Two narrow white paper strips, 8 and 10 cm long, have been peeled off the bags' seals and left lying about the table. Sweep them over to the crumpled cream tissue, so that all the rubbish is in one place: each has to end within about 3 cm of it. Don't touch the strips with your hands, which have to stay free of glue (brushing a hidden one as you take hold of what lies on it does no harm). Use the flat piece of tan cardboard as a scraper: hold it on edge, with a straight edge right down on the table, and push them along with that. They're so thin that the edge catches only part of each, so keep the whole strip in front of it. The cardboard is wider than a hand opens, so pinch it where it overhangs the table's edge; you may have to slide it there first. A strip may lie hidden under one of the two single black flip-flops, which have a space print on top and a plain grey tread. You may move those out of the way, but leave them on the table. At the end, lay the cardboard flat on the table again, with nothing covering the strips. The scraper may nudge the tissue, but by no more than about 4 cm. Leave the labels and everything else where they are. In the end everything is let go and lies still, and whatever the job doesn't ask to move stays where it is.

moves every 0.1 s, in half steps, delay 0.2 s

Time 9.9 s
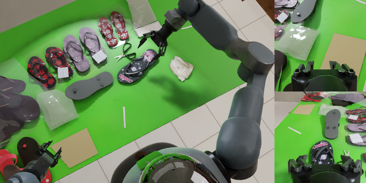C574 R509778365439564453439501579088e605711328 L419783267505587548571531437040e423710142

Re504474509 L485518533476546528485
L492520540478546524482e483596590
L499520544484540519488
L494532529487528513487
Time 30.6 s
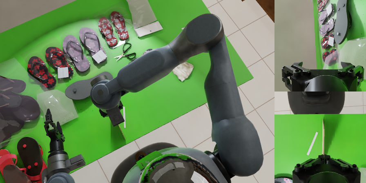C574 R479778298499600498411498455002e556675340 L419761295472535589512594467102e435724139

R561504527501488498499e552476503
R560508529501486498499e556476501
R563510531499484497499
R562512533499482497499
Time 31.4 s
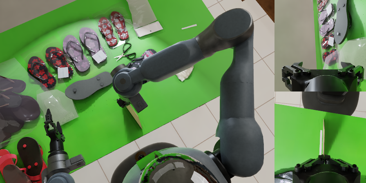C574 R497778310498600499420497440002e576670340 L419761295472535589512594467102e435724139

R566512542500490496498
R568510543500492496498
R567506545500494496498
R564508545500494496498
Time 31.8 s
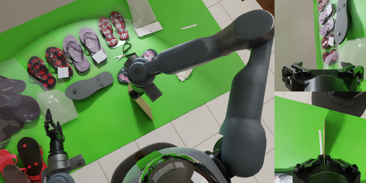C574 R508778319498600499425498434003e590670338 L419761295472535589512594467102e435724139

R561508546502496497498
R558506547
R559506549500498496499
R556506550
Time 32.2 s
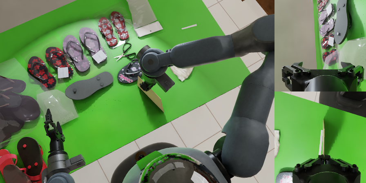C574 R518778327499600499428498431002e602670335 L419761295472535589512594467102e435724139

R558502551
R555506549501504498499
R549510543
R551506547505504496499
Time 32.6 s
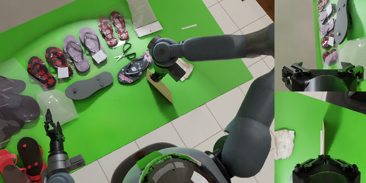C574 R528778336499600498429498430002e611669331 L419761295472535589512594467102e435724139

R555502549506506494499
R546500539503506495498e489440487
R539498533e486444489
R537498532502504497499
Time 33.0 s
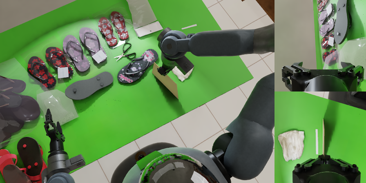C574 R536779343499600498427498432002e612658328 L419761295472535589512594467102e435724139

R532498528
R528502526500504500499e493472491
R528506526501506498499
R523504521
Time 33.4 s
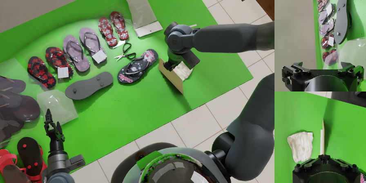C574 R542779348500600498425499434002e610651326 L419761295472535589512594467102e435724139

R517506515
R509500505e472464497
R501492498e458448496
R500470496
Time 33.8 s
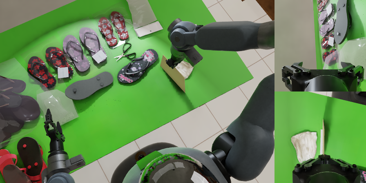C574 R544779351500600498423499436002e610648325 L419761295472535589512594467102e435724139

R493456491
R493454496e481448477
R496458495e473442475
R501474498
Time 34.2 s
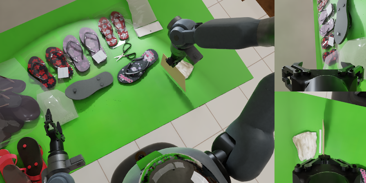C574 R544773350500600499423500436002e605639323 L419761295472535589512594467102e435724139

R502496497
R503508495
R502510497
R500500500
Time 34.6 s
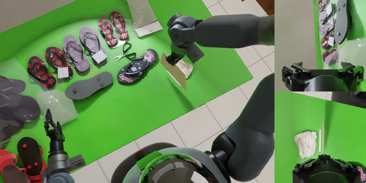C574 R543768350501600500423500436002e602633320 L419761295472535589512594467102e435724139

R500500500
hold
hold
hold
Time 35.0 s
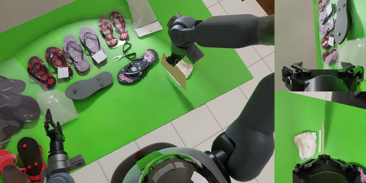C574 R543769350501600499423500436002e602633320 L419761295472535589512594467102e435724139

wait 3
R502498504502508501499
R503496507502514501499
R512488519501536503499e479466485
R515482533502556504499e477460479
R525476552507566504499
R527478551506570506499
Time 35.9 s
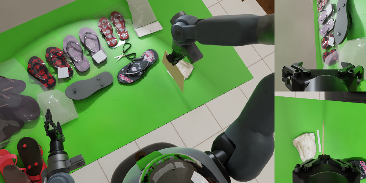C574 R544768352498600499412498452002e600630319 L419761295472535589512594467102e435724139

R531484561504570505499
R535488570504570505499
R542492581505570503499e525520505
R545496588504572505499e533532511
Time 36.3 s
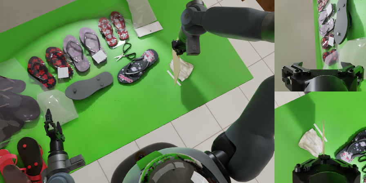C574 R548765363495600504400495502002e600627317 L419761295472535589512594467102e435724139

R543500591505572508499
R546502595504570505499
R549504597504570505499
R550504600504570505499e512544523
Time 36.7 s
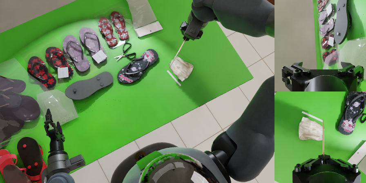C574 R556764380495599509415491552002e604632319 L419761295472535589512594467102e435724139

R549504597504570505499e511548525
R546504598505572508499
R544508594504566505499
R544514587504560505499
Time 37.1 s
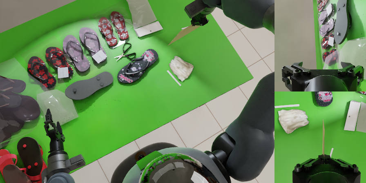C574 R565765400497599514453486587002e604640324 L419761295472535589512594467102e435724139

R533526573503546502499
R529536561503534502499
R516544543502522501499e487552525
R513546529500514500499e490550520
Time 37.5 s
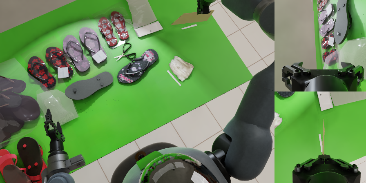C574 R573769416500599517490483598002e600649330 L419761295472535589512594467102e435724139

R503534514499506502499
R502520508
R499508506
hold
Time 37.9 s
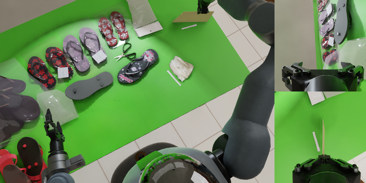C574 R575777421501599517498483599002e598657334 L419761295472535589512594467102e435724139

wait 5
R498502499
R498508499
R498514499
R501514498
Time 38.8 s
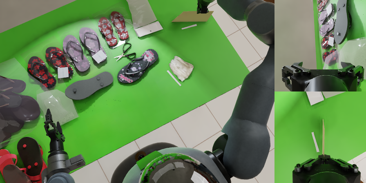C574 R575778422500599517498483598002e597658334 L419761295472535589512594467102e435724139

R501510498
R500508496
R500504493
R502504489
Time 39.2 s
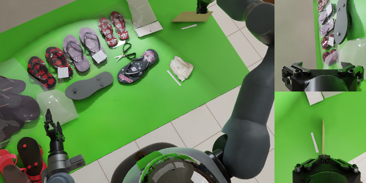C574 R574779423500598518499482598002e597658334 L419761295472535589512594467102e435724139

R501502475
R502502462496500500499
R501504444494504499499
R500504437494506499499
R497506431493508500499
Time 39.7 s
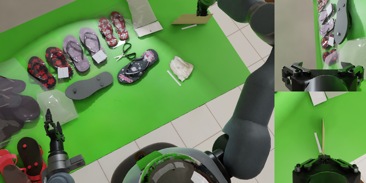C574 R574779418500599517499483599002e600656333 L419761295472535589512594467102e435724139

R496510430493510500499e540492480
R494508429493512500499e538494479
R491508425492512502499
R488504423492514502499
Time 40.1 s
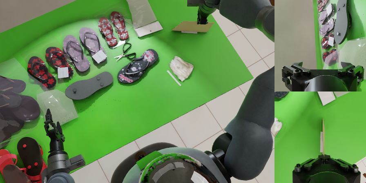C574 R574779407502599515507485599002e607653329 L419761295472535589512594467102e435724139

R488504423492516502499
R487506429492516502499e508480486
R486508433493516500499e499476490
R490506438491514499499
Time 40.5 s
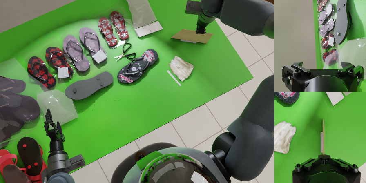C574 R572779395502599511518489598002e613652325 L419761295472535589512594467102e435724139

R489506440493514500499
R490506450495514501499
R488508451495512501499e479470499
R489506452493512500499e469462500
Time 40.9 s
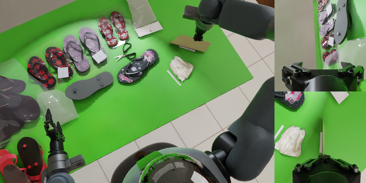C574 R569779385502600508531492595002e613648323 L419761295472535589512594467102e435724139

R490504450493512500499
R492504455495512501499
R491508457496512500499e475474499
R494510466496510500499e465474504
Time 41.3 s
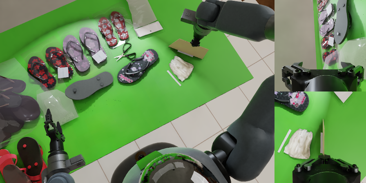C574 R567779378502600506540494592002e609642323 L419761295472535589512594467102e435724139

R498510473496504500499
R503502483
R506492490e466472498
R507472497e458456491
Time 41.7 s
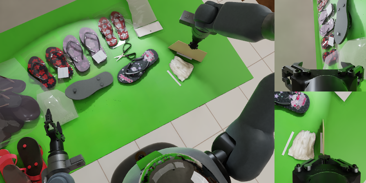C574 R566779376502600505544494590002e604638322 L419761295472535589512594467102e435724139

R510456506
R505452510
R505456508e473462484
R504474505e471470490
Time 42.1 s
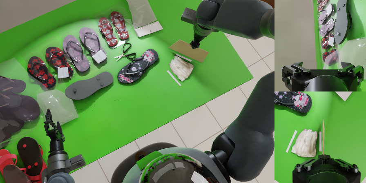C574 R566773375502600503544497590002e600632321 L419761295472535589512594467102e435724139

R505492503
R505506499
R501508498
R500500500
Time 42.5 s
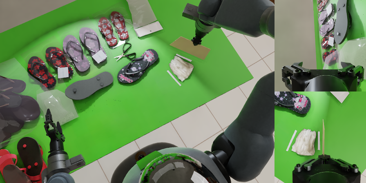C574 R567769376502600504544496590002e597628319 L419761295472535589512594467102e435724139

R500500500
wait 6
R495500501506498501499
R492500502511498502499
R472502500527494505499e510484483
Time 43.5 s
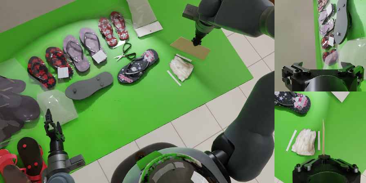C574 R567770377502600504544495590002e597628319 L419761295472535589512594467102e435724139

R458504503544490505499e520486479
R452506490546488504499
R446508489550486506499
R444508488551486508499
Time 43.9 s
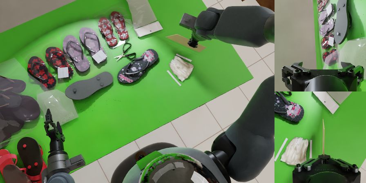C574 R561769381499594535539468586002e601628317 L419761295472535589512594467102e435724139

R446514484550486506499e524566538
R450518482548486505499e515586553
R452516483550486506499
R464520467545480503499
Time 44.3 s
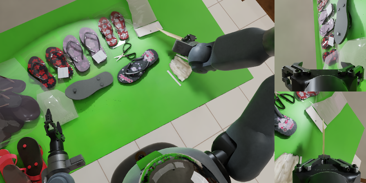C574 R550768383490571570534436569002e603638322 L419761295472535589512594467102e435724139

R479528450540476499499
R501532424538470495499e489612542
R516536403534464490499e517622526
R541544385530464485499
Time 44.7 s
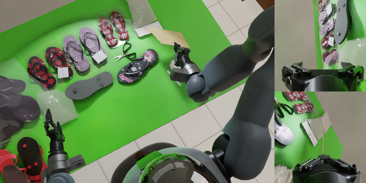C574 R543769378476545586526417550002e600655332 L419761295472535589512594467102e435724139

R543540381529460482499
R557540382529464482499
R553536385530464485499e628582404
R557542385529472487499e604578401
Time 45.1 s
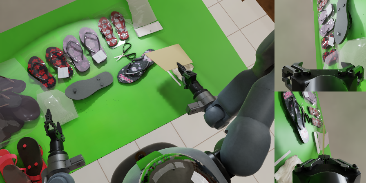C574 R548775354453526584505405532002e617679327 L419761295472535589512594467102e435724139

R557544385527482490499
R553544376525492497499e590592361
R563550360526500499499e595602314
R574564353525508501499e597610269
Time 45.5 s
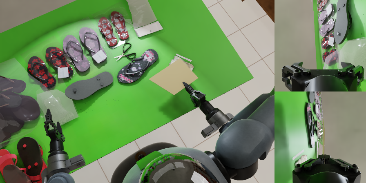C574 R554780334440514578497401515002e636695310 L419761295472535589512594467102e435724139

R593576346525516501499e589614227
R610592363524522496499e573604227
R624604383520524491499e555586237
R624608413514522485499e535558278
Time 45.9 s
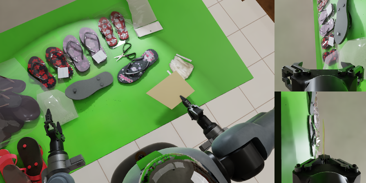C574 R551785319436502577505400507002e642710292 L419761295472535589512594467102e435724139

R599598447505516484499e512536344
R549558480499508490499
R508518502
R500508500
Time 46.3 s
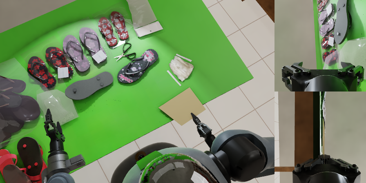C574 R566802305445500583500400501002e648722260 L419761295472535589512594467102e435724139

Re500502481
Re501500482
hold
R500502496
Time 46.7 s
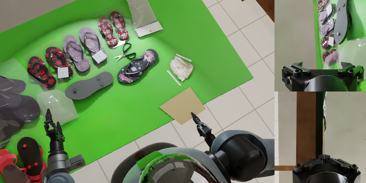C574 R566803306445500583500400500002e647723257 L419761295472535589512594467102e435724139

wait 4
R498502499500500500525
R500502500500500500525
R503502495500500500525
R505500491500500500511e502494457
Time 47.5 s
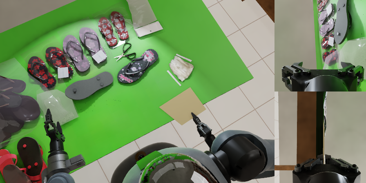C574 R567803306445500584500400500013e647723255 L419761295472535589512594467102e435724139

R515500474500500500524e505490440
R533502461501502498521
R535498453501500498539
R535492453500500500529e506478450
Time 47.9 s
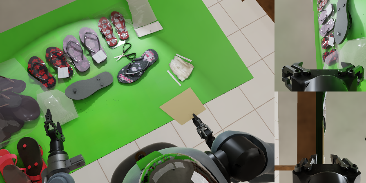C574 R568803302445499583501400499041e648722248 L419761295472535589512594467102e435724139

R531490456498500499540e505472440
R533488461499502497528
R519490476500500500522
R508496486500500500510e498488464
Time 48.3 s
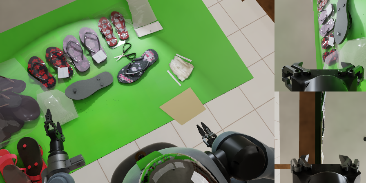C574 R576801292445499583500400499093e648718239 L419761295472535589512594467102e435724139

R503498495e497492466
R507500500
hold
hold
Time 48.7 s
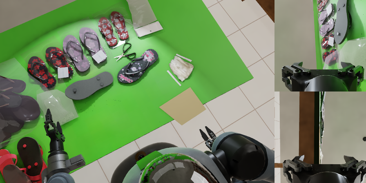C574 R577800290445499583500400499102e648716235 L419761295472535589512594467102e435724139

hold
hold
hold
hold
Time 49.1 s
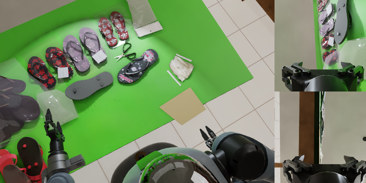C574 R577800290445499583500400499102e648716235 L419761295472535589512594467102e435724139

hold
hold
hold
hold
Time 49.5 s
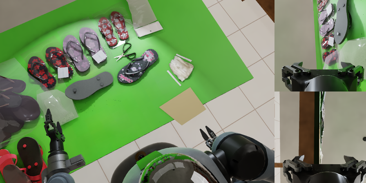C574 R577800290445499583500400499102e648716235 L419761295472535589512594467102e435724139

hold
hold
hold
hold
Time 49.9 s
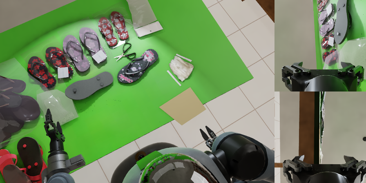C574 R577800290445499583500400499102e648716235 L419761295472535589512594467102e435724139

done
